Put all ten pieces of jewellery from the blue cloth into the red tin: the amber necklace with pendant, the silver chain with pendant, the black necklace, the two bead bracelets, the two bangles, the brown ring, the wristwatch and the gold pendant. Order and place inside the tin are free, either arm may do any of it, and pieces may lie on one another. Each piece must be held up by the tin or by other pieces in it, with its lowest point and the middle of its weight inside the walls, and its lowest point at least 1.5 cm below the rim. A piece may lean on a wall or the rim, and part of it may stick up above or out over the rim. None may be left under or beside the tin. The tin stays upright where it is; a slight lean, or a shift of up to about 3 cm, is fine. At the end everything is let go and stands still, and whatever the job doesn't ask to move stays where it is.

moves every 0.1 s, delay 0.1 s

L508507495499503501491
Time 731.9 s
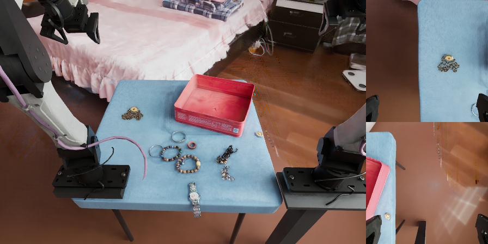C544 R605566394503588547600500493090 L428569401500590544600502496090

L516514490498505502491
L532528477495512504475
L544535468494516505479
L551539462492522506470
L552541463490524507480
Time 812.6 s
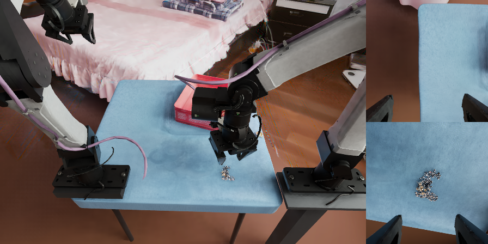C544 R529628337502600499598498520050 L428569401500588547600502496063

hold
hold
hold
hold
R496510501500500502500
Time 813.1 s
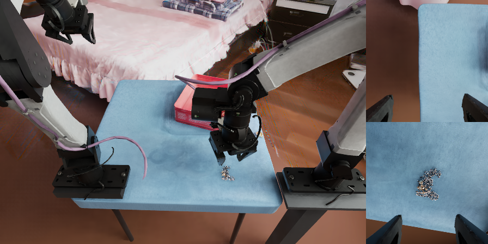C544 R529628336502600499598499519050 L428569401500588547600502496063

R493521502501500503500
R494531502
R495535502500500501500
R496530502
R495524502500500501500
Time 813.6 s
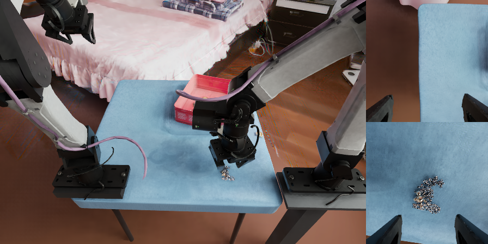C544 R530639336502600498598498519050 L428569401500588547600502496063

R495518503
R496515503
R499513502
R501512501
R503512501500499499500
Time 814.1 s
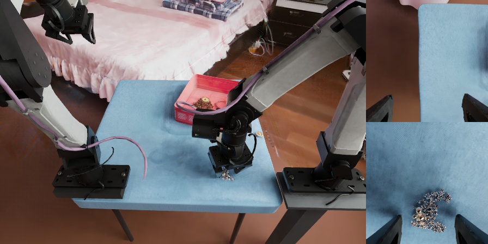C544 R529644336501600499598500519050 L428569401500588547600502496063

R505513501
R504508501
R505505501500500497500
R505505501500500497485
R504505501500500498485
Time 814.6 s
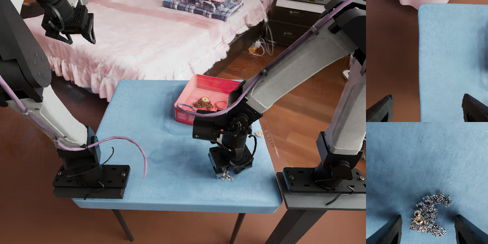C544 R529644336501600499598499519044 L428569401500588547600502496063

R501504501500500499460
R500504501500499499464
R501504501500499499478
R502504501500499499478
R502504501500500499478
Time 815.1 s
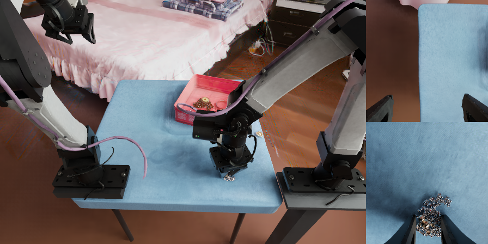C544 R529644336500600499598500519023 L428569401500588547600502496063

R502504501
R502504501
R502504501
R502504500
R503504500
R510490499499500495490
R517477498499500492490
R515450501499499492490
R509425505499499495490
R498414522500500500490
R498418536500501499490
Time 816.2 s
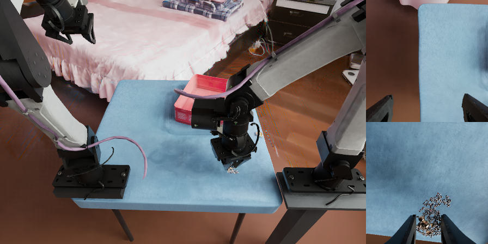C544 R528627339501600498598499519023 L428569401500588547600502496063

R502436552499502496490
R501450561498501496490
R500467568498502495490
R497476571498501495490
R493483572498501497490
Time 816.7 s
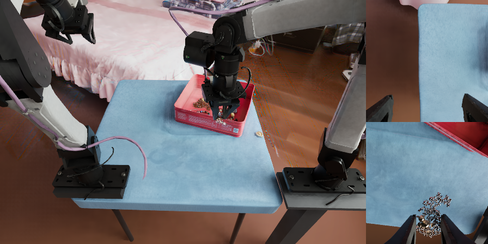C544 R523609367500600499600500508023 L428569401500588547600502496063

R491487573499502498490
R490498568501502500490
R489508561502502501490
R492533543502502501490
R492553532502502502490
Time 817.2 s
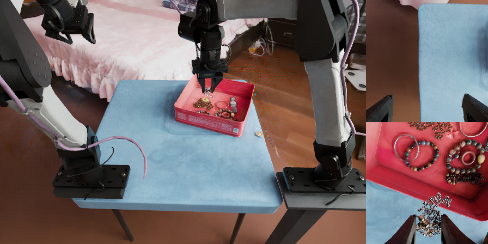C544 R518612395500600499600500501023 L428569401500588547600502496063

R496560518
R497560511502500501490
R496545508502500502490
R495532508503500502490
R496518508503500502490
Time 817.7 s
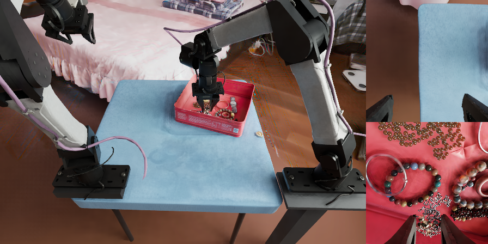C544 R519636396502600497600498499023 L428569401500588547600502496063

R498510506
R499504505501500501515
R501502503500500500515
R501500502500500500514
R501500502
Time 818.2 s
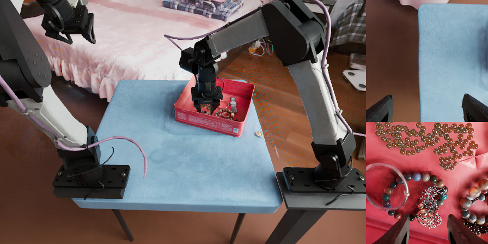C544 R519638397501600498600499499036 L428569401500588547600502496063

R501499502
R502499502
R502499502
R501499502
R501499501
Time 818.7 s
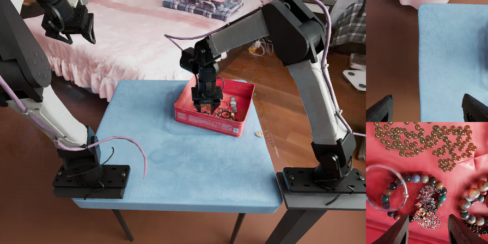C544 R519638398501600498600499499037 L428569401500588547600502496063

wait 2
R502492498499500499500
R504485496498500498500
R503470498500498499500
R502456500502496500500
R511449499508487502500
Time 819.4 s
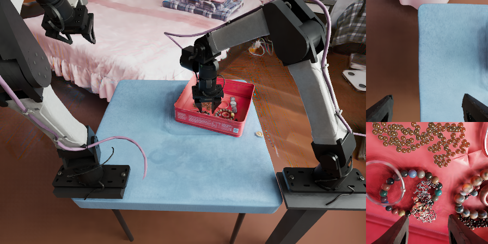C544 R520635397503600496600497501037 L428569401500588547600502496063

R519444497513479505500
R534450490517468507500
R541461488520460509500
R544476484521452511506
R541483484522446514506
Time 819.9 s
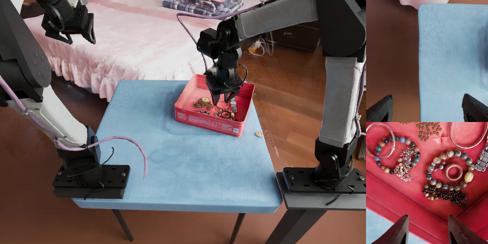C544 R535621388495600508593501536040 L428569401500588547600502496063

R538487484521442518500
R535489482520440521500
R531494484518442521500
R527499483517444520500
R519506487515451517500
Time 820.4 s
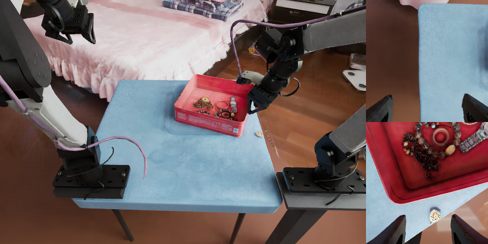C544 R558621379469594513557507582043 L428569401500588547600502496063

R514511489514458514500
R505513492511469510500
R500515494508479507500
R495509497506487505500
R493503499505492505500
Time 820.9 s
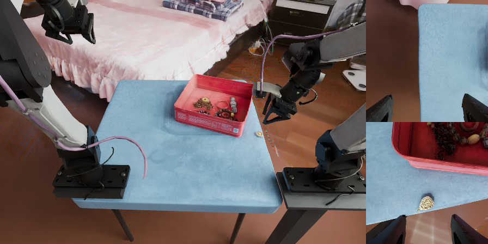C544 R565628375459591507526505596043 L428569401500588547600502496063

R493497501504495505500
R494497500503497505500
R494498499502499504500
R494498499501499504500
R495498499501499503500
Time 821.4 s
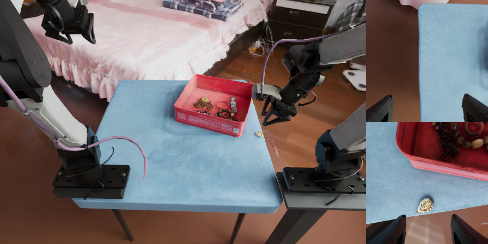C544 R564628375456590508522502597043 L428569401500588547600502496063

R496497500
R498498499
hold
hold
hold
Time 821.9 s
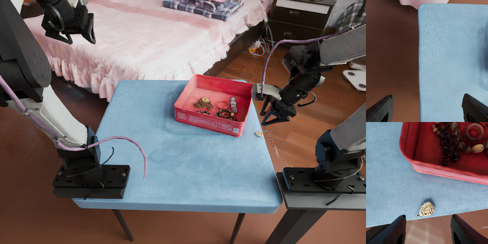C544 R563627375454589508522502598043 L428569401500588547600502496063

hold
hold
R500510504502503500500
R499520507504505500500
R499530505503505500500
R499533506501505500500
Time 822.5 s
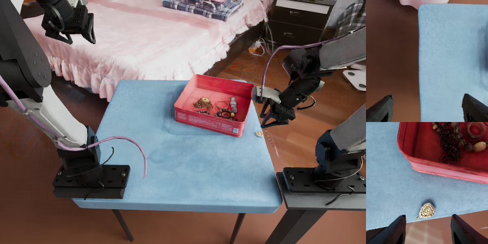C544 R563632374454588511524501597043 L428569401500588547600502496063

R499529506501504500500
R499523506501503499500
R500517506
R500515505
R503515503500502499500
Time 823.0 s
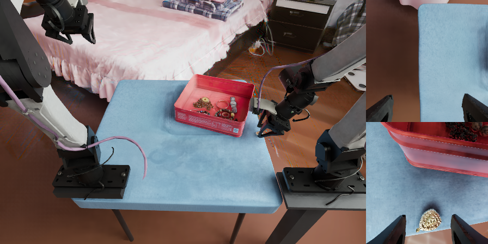C544 R563641374454588511526501597043 L428569401500588547600502496063

R506514500
R508513499
R508512497499502499500
R506509498498501498500
R504506498497501497500
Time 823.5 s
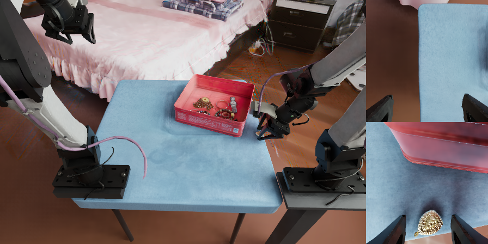C544 R563643374452587512526501597043 L428569401500588547600502496063

R504506498497501496488
R504506498497501496488
R504505500498502496463
R504504500498502496469
R505504500498502496478
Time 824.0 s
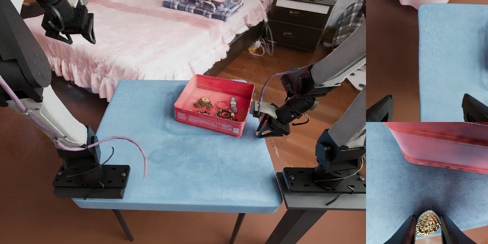C544 R563643374452587512526501597024 L428569401500588547600502496063

R505504500498502496478
R505504501498501496478
R505504501498501496490
R505504501498502496490
R504504501498501496490
R504504500499501497490
R504504500499501497490
R503504499
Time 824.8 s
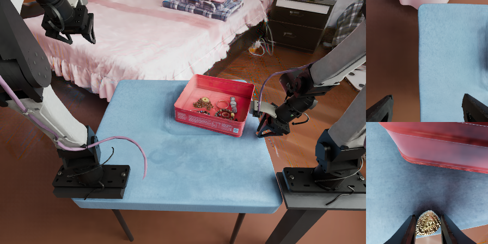C544 R563643375453587512526501596024 L428569401500588547600502496063

R503504499
R504490491495501498490
R505477483491501497490
R504448485492501497490
R499424492496500500490
R490418509500500502490
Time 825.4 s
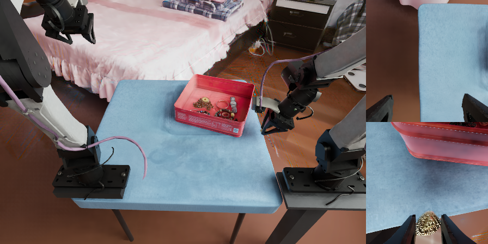C544 R565631375458590511528502596024 L428569401500588547600502496063

R484427516501499503490
R472458532498500503490
R462481548498500503490
R453501562498501503490
R450505571501502503490
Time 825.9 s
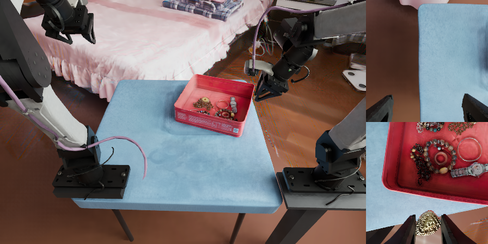C544 R556614389458590510526501597023 L428569401500588547600502496063

R450512576505502505490
R450519577506502506490
R462533558505502506490
R472542540505501505490
R484537520504501505490
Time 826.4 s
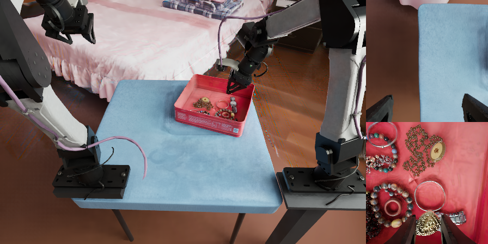C544 R540630415459591509527503596023 L428569401500588547600502496063

R489530512504500505490
R493518505503500504490
R494511502502499504490
R493503502502499504515
R493501501501499504515
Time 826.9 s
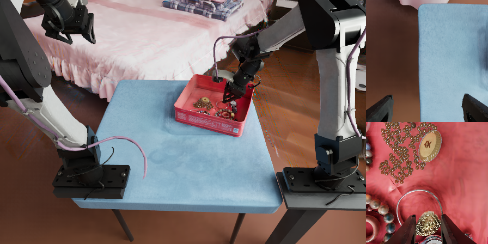C544 R539639417458590511529501596024 L428569401500588547600502496063

R494500500501499504514
R494501499500499503500
R494501499500499503500
R495501498500499503500
R495500498500499503500
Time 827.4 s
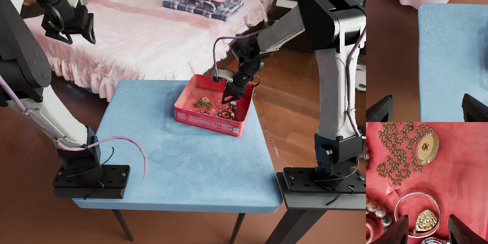C544 R539639417458590512529501596038 L428569401500588547600502496063

R496500498500499503500
R496498499500499503500
R497498499
R498498499
hold
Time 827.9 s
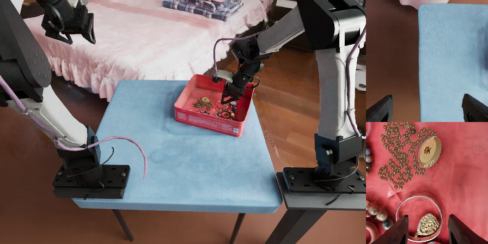C544 R538639417456589512528501596038 L428569401500588547600502496063

hold
hold
R503489495497500499500
R505478491495500497500
R507453489494500495500
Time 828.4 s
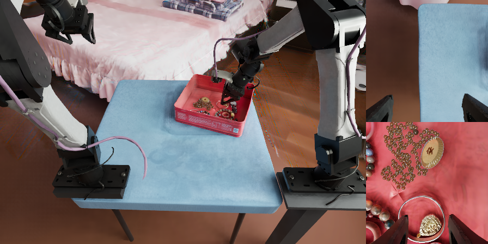C544 R538639415456590508528505596038 L428569401500588547600502496063

R507427493496500493500
R505408494499500490533
R507404489499500486533
R508421477497500484516
R510438469496501483500
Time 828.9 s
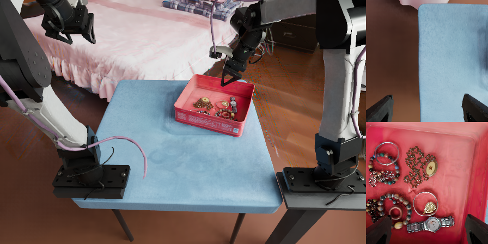C544 R535609417462592509526501597070 L428569401500588547600502496063

R511458467496502486500
R510466472498502490500
R511475483500503493500
R510480492502503495500
R509484498503502497500
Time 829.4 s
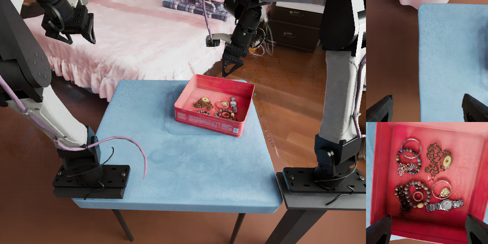C544 R535600408471596503526505596070 L428569401500588547600502496063

R508485500504501498500
R507485500504501498500
R506485501504501498500
R505486501504501499500
R503490501503501499500
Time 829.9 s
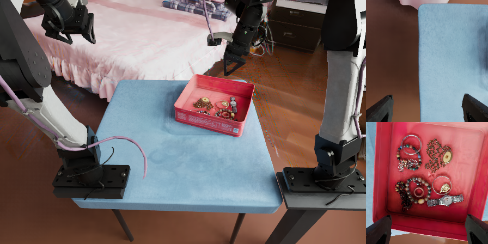C544 R536598407473596505527502596070 L428569401500588547600502496063

R502496500
hold
hold
R499502501
R499501501
